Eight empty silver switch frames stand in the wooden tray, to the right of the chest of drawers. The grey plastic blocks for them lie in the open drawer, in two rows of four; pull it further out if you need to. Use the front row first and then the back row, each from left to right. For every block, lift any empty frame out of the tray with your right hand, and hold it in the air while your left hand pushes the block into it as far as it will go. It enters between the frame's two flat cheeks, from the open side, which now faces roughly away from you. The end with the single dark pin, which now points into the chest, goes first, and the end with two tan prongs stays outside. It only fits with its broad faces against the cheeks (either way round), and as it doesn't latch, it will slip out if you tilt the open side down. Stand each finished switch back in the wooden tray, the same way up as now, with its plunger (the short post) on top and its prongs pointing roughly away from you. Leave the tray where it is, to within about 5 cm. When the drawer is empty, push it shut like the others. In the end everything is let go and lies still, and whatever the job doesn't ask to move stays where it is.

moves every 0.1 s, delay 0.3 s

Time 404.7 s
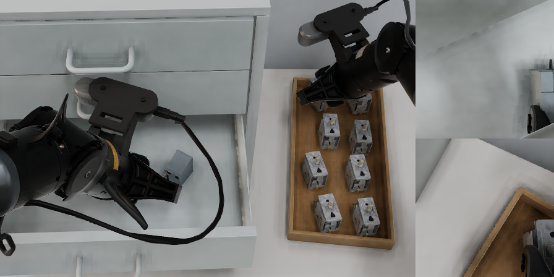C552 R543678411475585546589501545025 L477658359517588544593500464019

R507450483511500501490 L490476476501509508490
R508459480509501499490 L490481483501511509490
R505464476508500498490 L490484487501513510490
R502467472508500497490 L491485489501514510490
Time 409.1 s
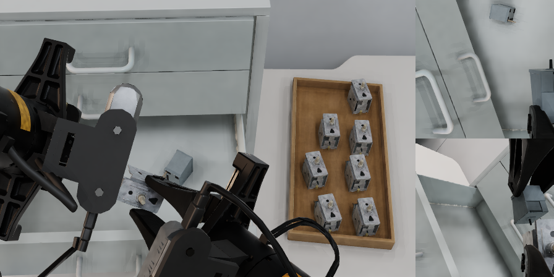C552 R485617328435523572543433560025 L468617339517586548469551420019

R501500502 L495487491505520511490
R501500502 L497489491505519511490
R501500502 L501495492503513508490
R501500502 L504499493501508505490
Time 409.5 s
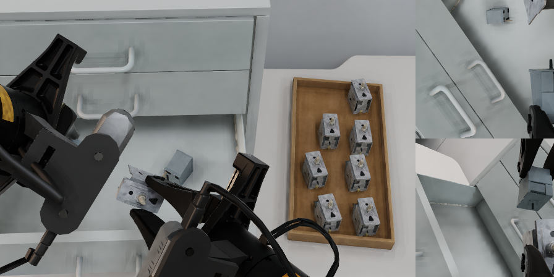C552 R485617328435523572543433560025 L467613338519585549447551432019

R501500502 L506501493500504502490
R501500502 L506502494
L506503495500501502490
L506504496
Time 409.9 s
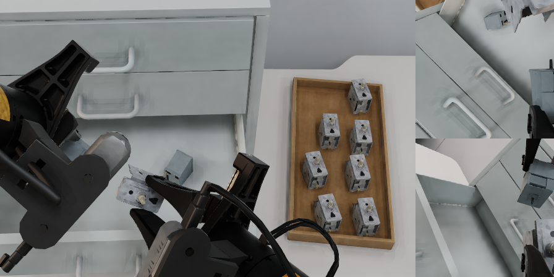C552 R485617328435523573544433560025 L467611337520584549432549445019

L505504497500500502490
L502504498
L500504499
L499504499
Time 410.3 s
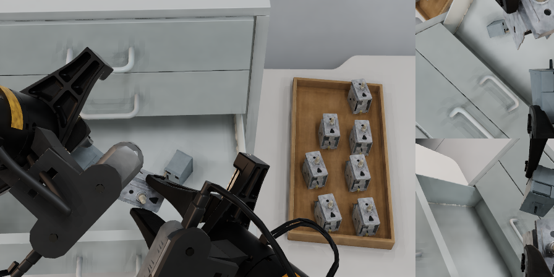C552 R485617328435522573544433560025 L470611335521584549431549447019

L499504499
L499504499
L499504499
L499504499
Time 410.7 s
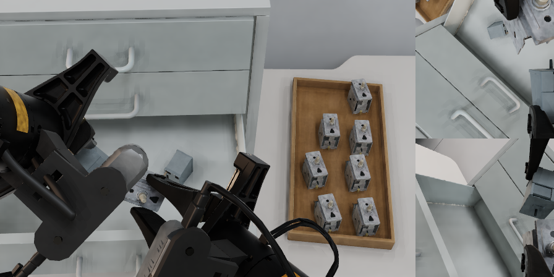C552 R485617328435522573544433559025 L471611335521584550430549447019

L498504499
L499503498
L499504498
L499504498
L498504499
L498503499
L501504498501500501490
L504505497504499502490
L507507497503499502490
L508506497
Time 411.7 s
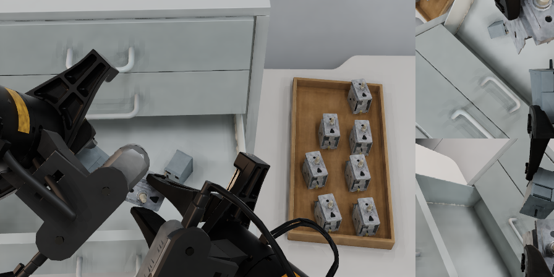C552 R485617328436522573544433559025 L471611335521584550430549447019

L506503499
L504503499
L503502501500499500490
L503499502501498499490
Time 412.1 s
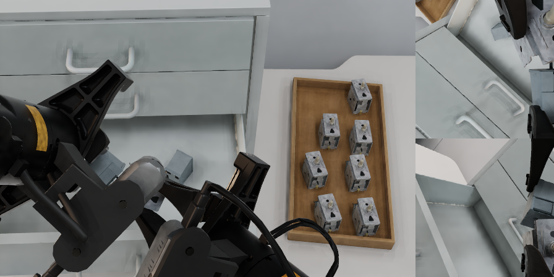C552 R485617328436522573544433559025 L473613335520583553430549449019

L501499501502494492490
L500501500504490486490
L499502498504489485490
L498500497504490486490
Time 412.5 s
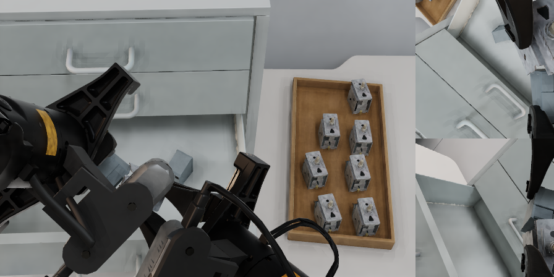C552 R485617328436522573544433559025 L474613335520583553431550448019

L498500496504491487490
L498500496504491487490
L498499497503494491490
L498498497502497495490
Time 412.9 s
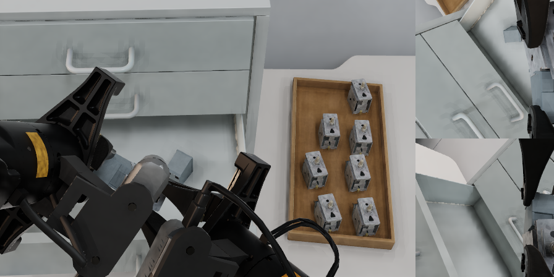C552 R485617329436522573544433559025 L475615335525577558445561443019

L498497497
L498497498
L498497498
L498497498
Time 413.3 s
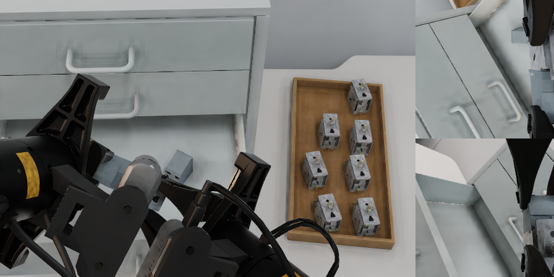C552 R485617329436522573544433559025 L475615334528574561454566441019

L498497498
L498498498
L498498498
hold
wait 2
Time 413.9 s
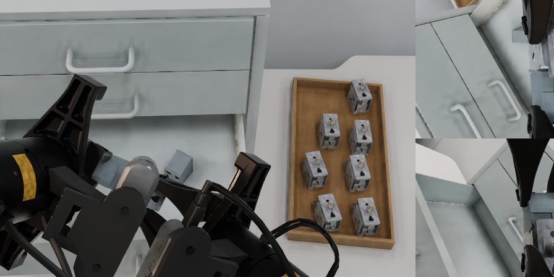C552 R485617329436522573544433559025 L474615334529573562454567442019

hold
hold
hold
hold
L501500497
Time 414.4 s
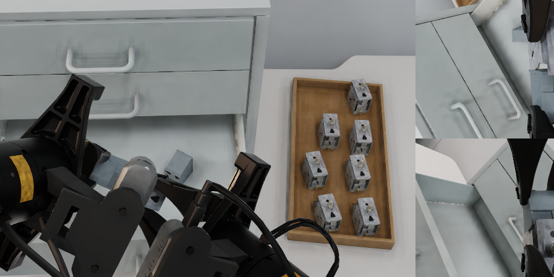C552 R485617329436522573544433559025 L474615334529573562455567442019

L502499495
L501500494500499499490
L500500494
L500501496
L502501497
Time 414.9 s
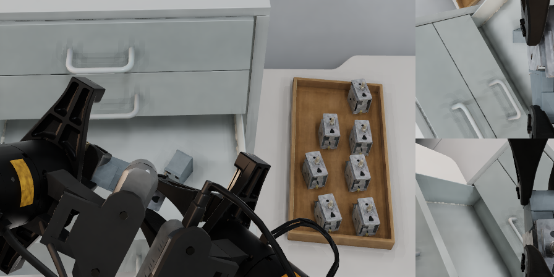C552 R485617329436522573544433559025 L475614333529573562455568442019

L505503498499502498490
L507504499498504497490
L508506500497505496490
L509506500496506496490
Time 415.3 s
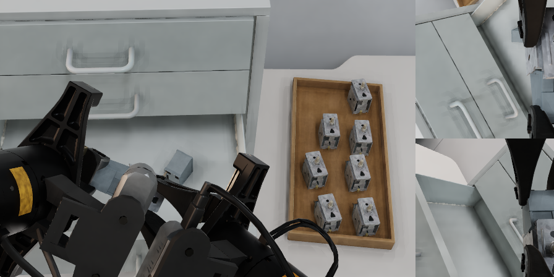C552 R485617328435522573544433559025 L474615332528572563456568442019

L510507500496505497490
L511507501497505497490
L511507503497505496490
L510506503497504497490
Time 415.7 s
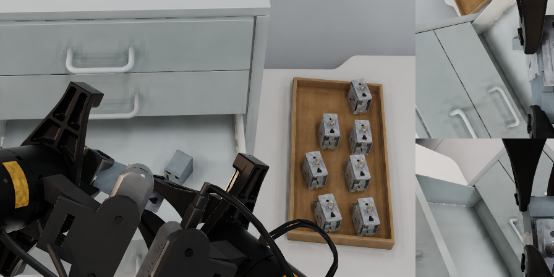C552 R485617328435522573544433559025 L475615332533572560456569442019

L507505502498503498490
L505504502
L503503502
L503503502
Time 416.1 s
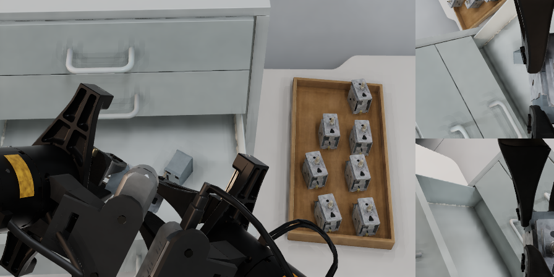C552 R485617328435522573544433559025 L478617332539573557455569443019

L503503502
L502503502
L502503502
L502503502
L503503502
L503503502
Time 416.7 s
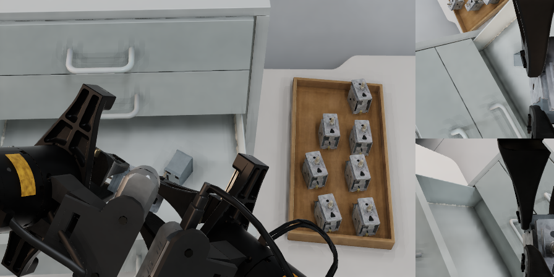C552 R485617328435522573544433559025 L478617332539573556455569443020

L502502502
L502502501
L501502501
L501502501
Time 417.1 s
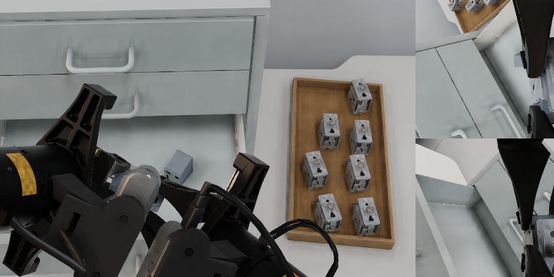C552 R485617328435522573544433559025 L478617332540572556455569443020

L501502501
L502502501
L502502501
L501502501
L501502501
L501502501
L501502501499500500514
L501502501499500500514
L501502501499500500512
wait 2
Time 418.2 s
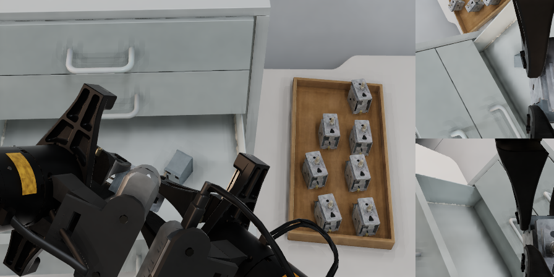C552 R485617328435522573544433559025 L479617332540573556455569443026

hold
hold
L495497502
L490493503
L486490503499499500500
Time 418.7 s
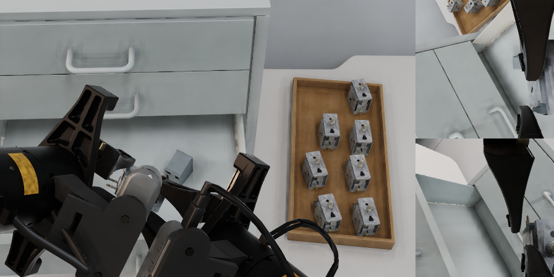C552 R485617328435522573544433559025 L479618332540573556455568442032

L483489501
L487491499
L493494497
L497496496500500500474
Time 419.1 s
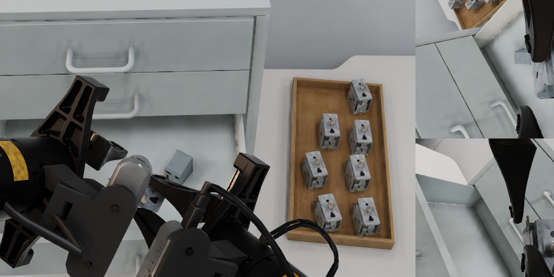C552 R485617328435522573544433559025 L476617334540573555456568442032

L497496496500500500474
L497496497500500500487
L497496497
L497496497
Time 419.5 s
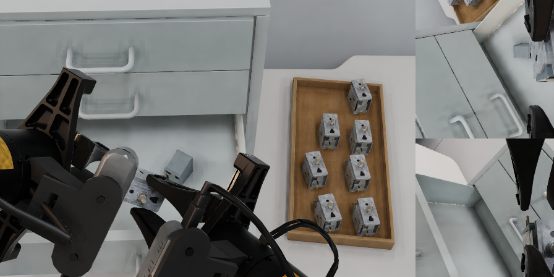C552 R485617328435522573544433559025 L475616334540573555456568441020

L497496497
L497496496
L502499496
L507502496
L510504497
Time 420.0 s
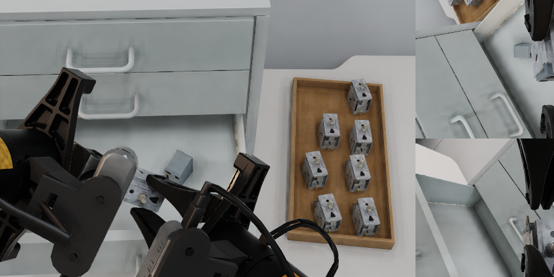C552 R485617328435522573544433559025 L475615334540573555456568442004

L511506498
L511507500
L510508500
L507506500
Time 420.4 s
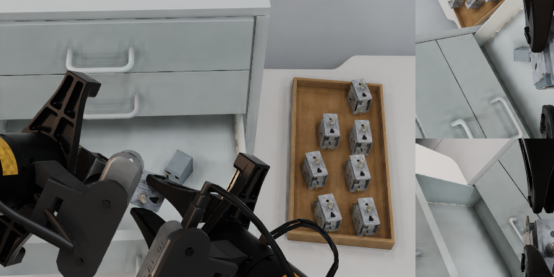C552 R485617328435522573544433559025 L476615333540573555456568441004

L504505500
L498503501
L495501501
L493500501
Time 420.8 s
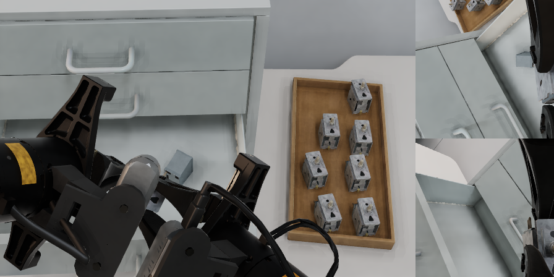C552 R485617328436522573544433559025 L479616333540573556456568442004

L492499500
L491498499
L491497498
L491496498
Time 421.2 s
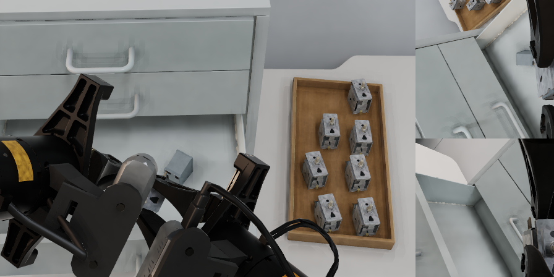C552 R485617328436522573544433559025 L478616334540573556456568442004

L494497497
L496498497
L497498498
L498498498
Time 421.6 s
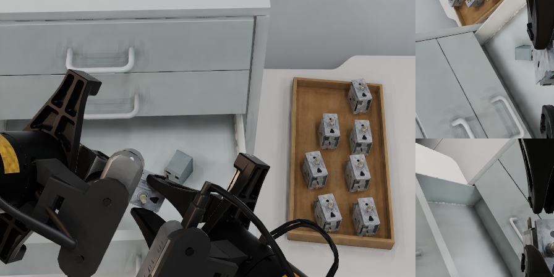C552 R485617328436522573544433559025 L476615334540573555456568442004

L498498498
L498498497
L498498497
L498498498
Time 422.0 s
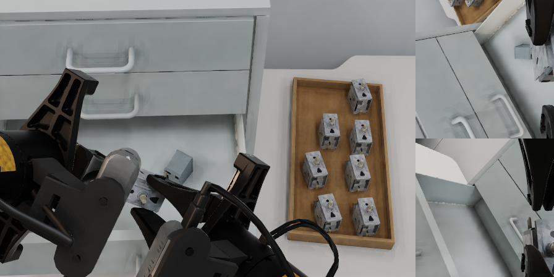C552 R485617328436522573544433559025 L475615334540573555456568442004

L498498498
L498499498
L499498498
L499498497
L498498498
R513504503497501501490 L492495498
R525509506495502502490 L485492499
R535510513489505503490 L487492498499500500530
R539509518485507503490 L493494498500500500530
R530506515486506503490 L497496497500500500517
R529507517485508503490 L501502501496495497500
R531506520484509504490 L504506504492489493500
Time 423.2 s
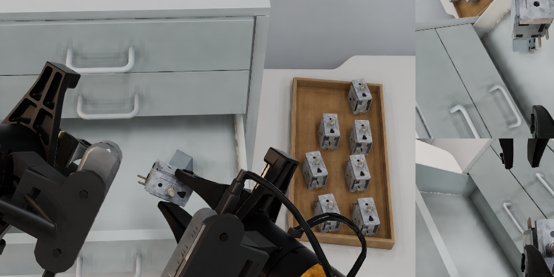C552 R493618332438525574548438562025 L472614335539573555456568441023

R526504518487508503490 L504507504492489493500
R526502520486510504490 L505512505491487492500
R528502523485511504490 L506514507490486492500
R524502519487510503490 L506512506492488493500
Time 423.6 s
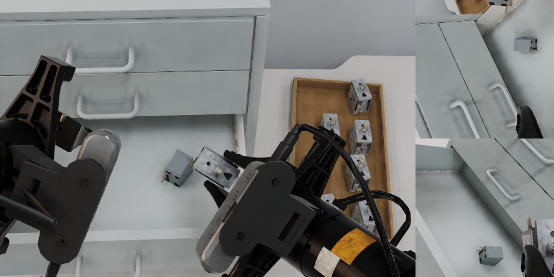C552 R503621338444535575557450566025 L472614335539574555463568436033

R525503522486511504490 L507511508492487493500
R526504525486512503490 L508511509492485492500
R523505523487511503490 L507509508494487493500
R522508525487511503490 L507510507494487493500
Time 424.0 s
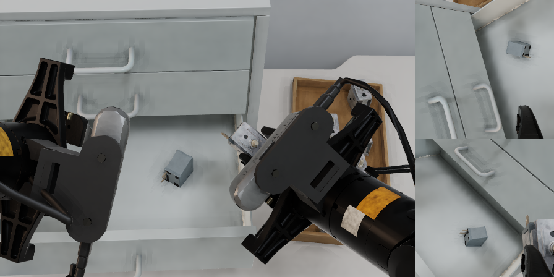C552 R511621345451544575566462565025 L474618337538576552478562425033

R523511528486512503490 L507511508493486492500
R521510526487512502490 L507511507493488493500
R521511528487513503490 L507511507493487493500
R521512531487514503490 L508511507494487493500
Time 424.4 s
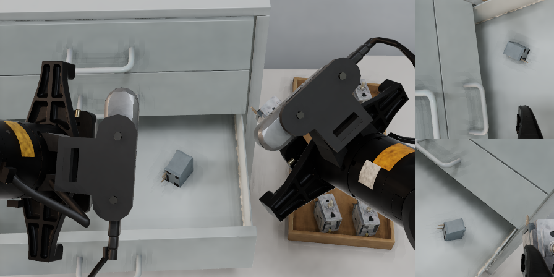C552 R518621353459551575575472560025 L476621339536578551495557418033

R521512531488513502490 L508510507494487493500
R521514533489513502490 L508510507494487493500
R520516534489513502490 L507511507494487493500
R520517536489514502490 L508511507494487492500
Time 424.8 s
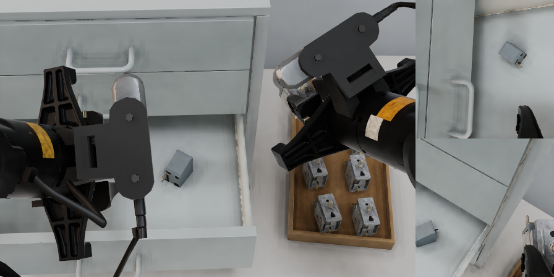C552 R524623362466558574583482553025 L478624340535579550510550414033

R515513524492510501490 L506508505496491495500
R514515523493510501490 L506507505496491495500
R514518527493511501490 L507508505496490495500
R516521533492513502490 L508510506495488494500
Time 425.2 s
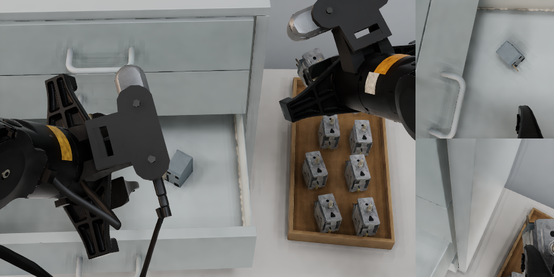C552 R531628375476566571591490540025 L480629342533581548528541413033

R514518526493510501490 L506508505497491495500
R513521525493510501490 L506508505497491495500
R512523527494510501490 L507509505496490495500
R513527531494511501490 L508511505495488494500
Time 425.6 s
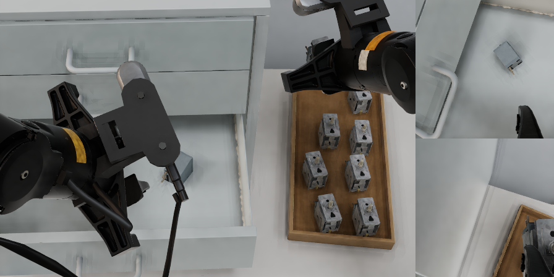C552 R534633385483570569595494530025 L481631343532582547540533415033

R512523523494509501490 L506509504496490495500
R512525521495509501490 L507509504496490495500
R510528522495510501490 L507509504496490494500
R510532526495511501490 L508511505496488494500
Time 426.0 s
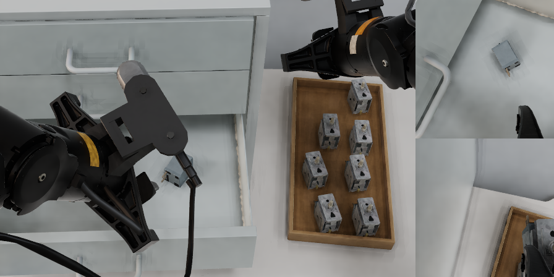C552 R537640394489574567598497520025 L483634344532583546552526418033

R509527519495509500490 L507508504497491495500
R510529517496508500490 L507509504497490495500
R509531518496509500490 L508509504496490495500
R509534520497509500490 L509511504496489494500
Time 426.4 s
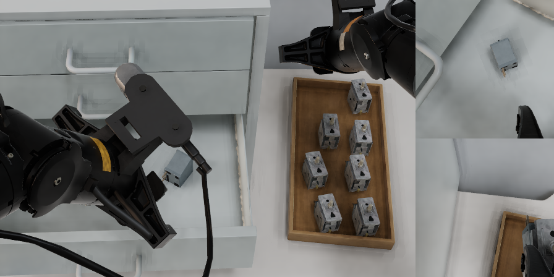C552 R539649402494576565599499510025 L485638345531584545563518424033

R509530514497508500490 L507509503497491495500
R508518506497505500490 L508513505496489494500
R506506502498503500490 L509516507495487494500
R505499500 L508514507496489495500
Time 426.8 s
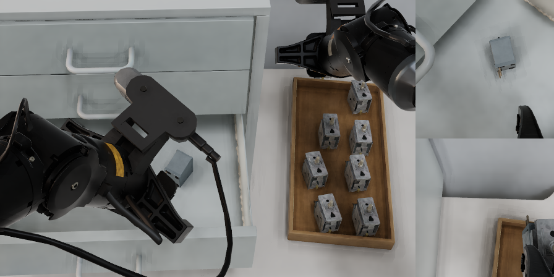C552 R541660409499578563600500502025 L486641346530584544572510432033

R504498500 L506512508498494497500
R504500499 L504510510500497498500
R504500499 L503509511
R504500498 L502508510
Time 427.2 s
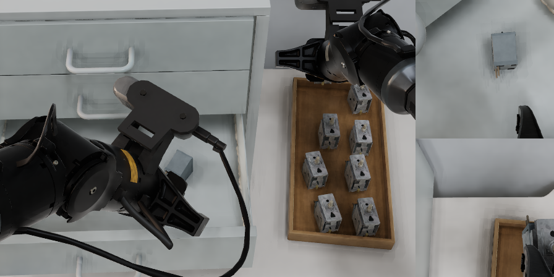C552 R541663410501578562600500499025 L488645347529585543581502441033

R504500498 L501507509500499499500
R504501498 L501506508
R504501498 L501506508500498499500
R504501498 L501506508
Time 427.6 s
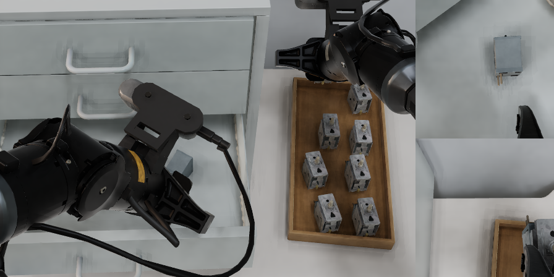C552 R541663410501578562600500499025 L489649350529586543582501443033

R504501498 L501505507
R504501498 L500502505
R504500498 L500501504
R504501498 L500500503
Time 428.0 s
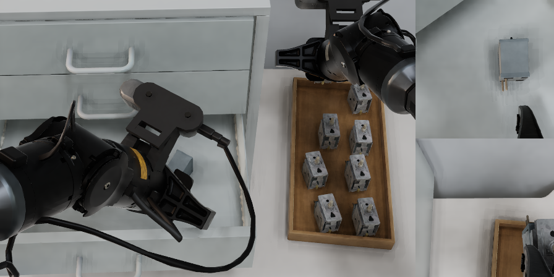C552 R541663410501578562600500499025 L490651352529586543583500444033

R503501499 L500499503
R503500499 L500499503
R503500499 L500500503
R503500499 L501500502
R503500499 L501500502
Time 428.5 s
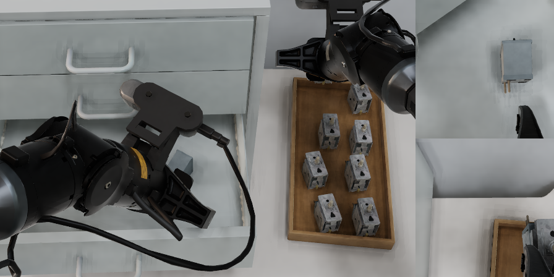C552 R542663410501578562600500499025 L489652352529586543583500444033

R503500499 L500500502
R503500499 L501500502
R503500499 L501500502
R503500499 L501500502
R502500499 L501500502
L501500502
L500500502
hold
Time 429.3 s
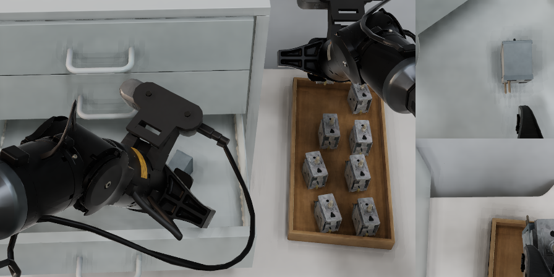C552 R542663410501579562600500498025 L489652352529586543583500444033

hold
hold
R499512503496500500490
R499525507492501499490
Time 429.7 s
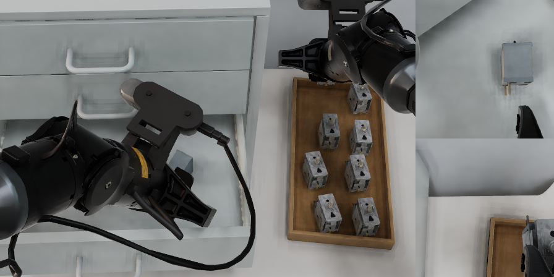C552 R543663410502579561600500498025 L490652352529585543583500444033

R499534505490500499490
R500539500489499500490
R500533498492499500490
R500524499495499500490
R500516500
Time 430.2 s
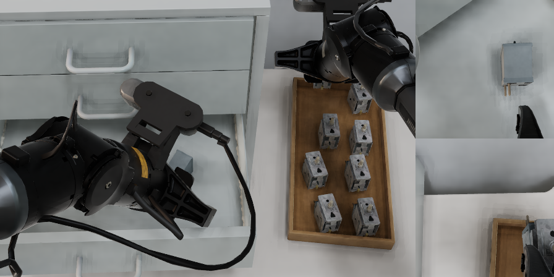C552 R542669412502583556600499497025 L490652353529585543583500444033

R500513501
R500508501
R500505501
R500503501
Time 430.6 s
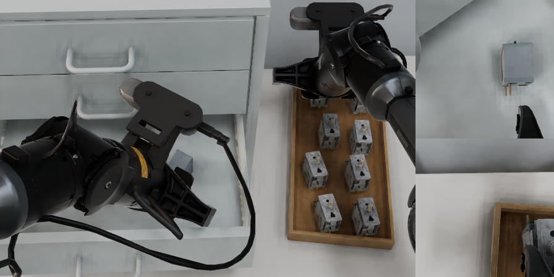C552 R542677411502586551600499497025 L490652353529585543583500444033

hold
R500502501501500500517
R499501501501500500517
R499501501501500500514
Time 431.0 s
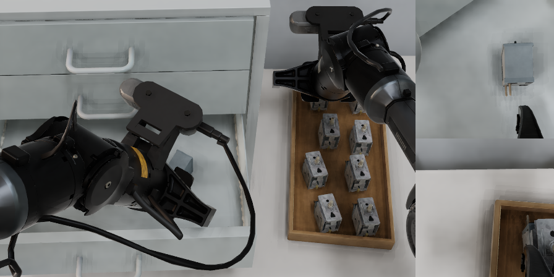C552 R542678411502586551600499497025 L490652353529585543583500444033

hold
hold
hold
hold
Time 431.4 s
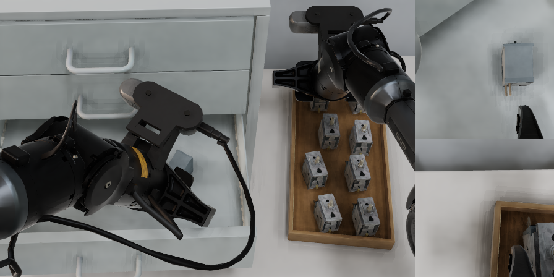C552 R542678411502586551600499498041 L490652353529585543583500444033

hold
hold
R501488493
R502474487500499500500
R508471486501496501500
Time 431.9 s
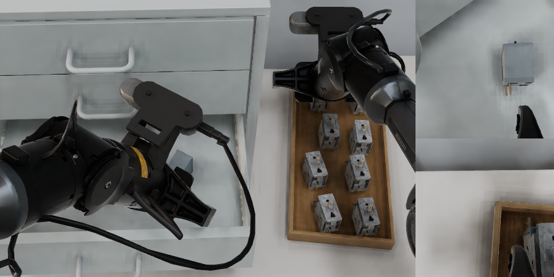C552 R542679412502586551600499498041 L490652353529585543583500444033

R512472488502494502500
R519484492503491502500
R524494495503491502500
R522499497503492502500
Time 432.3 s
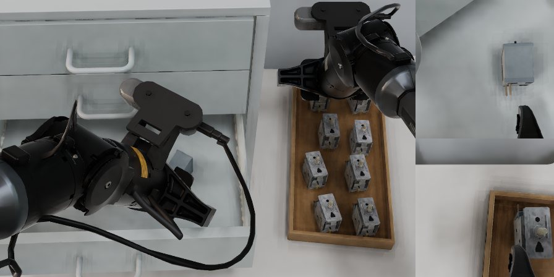C552 R544672407501586551600499500041 L490652353529585543583500444033

R518500498504494501500
R514498499504496501500
R511497499503497500500
R508497499503497500500
